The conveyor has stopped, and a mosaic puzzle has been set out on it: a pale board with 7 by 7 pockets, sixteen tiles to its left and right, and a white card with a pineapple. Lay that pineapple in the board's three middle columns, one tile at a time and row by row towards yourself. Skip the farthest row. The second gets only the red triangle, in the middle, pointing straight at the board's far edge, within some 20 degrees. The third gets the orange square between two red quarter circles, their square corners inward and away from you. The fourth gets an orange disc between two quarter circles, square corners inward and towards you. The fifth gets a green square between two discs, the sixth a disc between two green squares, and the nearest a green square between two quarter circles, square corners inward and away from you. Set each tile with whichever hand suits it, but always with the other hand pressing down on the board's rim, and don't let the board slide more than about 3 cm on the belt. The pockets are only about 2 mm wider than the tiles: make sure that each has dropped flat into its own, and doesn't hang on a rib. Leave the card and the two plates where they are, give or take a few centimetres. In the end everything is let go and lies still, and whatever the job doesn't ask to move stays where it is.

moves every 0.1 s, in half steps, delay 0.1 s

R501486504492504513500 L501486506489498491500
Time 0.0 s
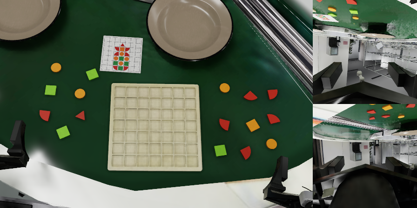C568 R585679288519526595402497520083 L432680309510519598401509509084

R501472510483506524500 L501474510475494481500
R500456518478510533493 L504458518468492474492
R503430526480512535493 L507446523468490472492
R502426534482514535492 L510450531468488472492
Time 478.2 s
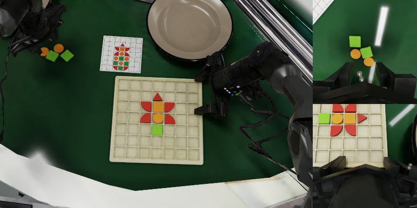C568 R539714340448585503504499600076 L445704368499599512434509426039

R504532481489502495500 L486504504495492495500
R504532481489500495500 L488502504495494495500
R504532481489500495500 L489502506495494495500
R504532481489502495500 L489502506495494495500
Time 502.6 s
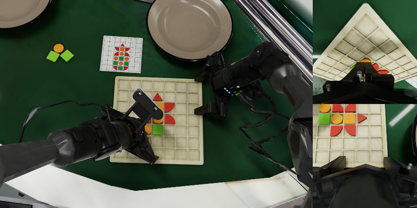C568 R539714340448585503504499600076 L504710313533589530433500574000

R504532481489500495500 L521472509509504489500
R504532481489500495500 L521472507509504489500
R504532481489502495500 L521472509509504489500
R504532481489502495500 L521472509509504489500
R504532481489500495500 L521472507509504489500
R504532481489500495500 L521472507507504489500
R504532481489502495500 L521472507507504489500
R504532481489502495500 L521472509509506489500
R504532481489500495500 L521472509509504489500
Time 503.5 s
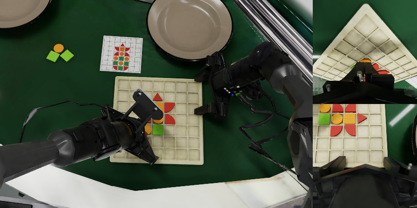C568 R539714340448585503504499600076 L504710313533589530433500574000

R504532481489500495500 L521472509509504489500
R504532481489502495500 L521472509509504489500
R504532481489502495500 L521472509506502487500
R504532481489500495500 L521472509506502487500
R504532481489500495500 L521472509509504489500
R504532481489502495500 L521472509509504489500
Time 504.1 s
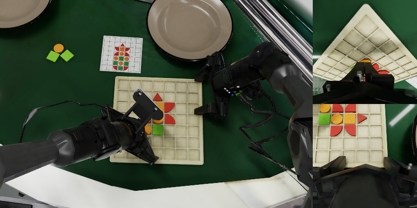C568 R539714340448585503504499600076 L504710313533589530433500574000

R504532481489502495500 L521472509509504489500
R504532481489502495500 L521472509509504489500
R504532481489500495500 L521472509509504489500
R504532481489500495500 L521472509509504489500
R504532481489502495500 L521472509509504489500
R503516490496500499500 L516470516502490484514
R500500500500500500500 L511472521493476481507
R500486500502500500500 L505478524485464480505
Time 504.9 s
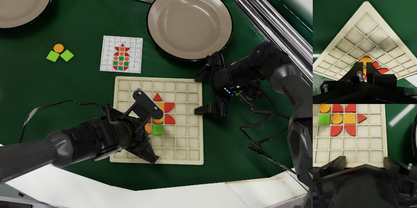C568 R539714340448585503504499600076 L504709313535589531432501573006

R502474498506500499500 L501480526481458480500
R502464498508500501500 L499482524480456483506
R502454498510500501500 L497484525480454483500
R504458503518488496500 L495486525478454483507
